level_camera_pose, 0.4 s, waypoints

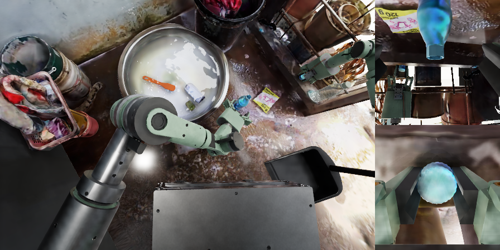R 692 764 407, 21 96 19, -55 -4 83, 26. L 310 716 212, 55 59 59, -73 0 68, 75. Camera 896, 8 98 17, 100 -8 0
R673691352521596519445496583026 L577679303555559559427500568075

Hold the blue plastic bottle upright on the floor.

R673691352522596519445496583046
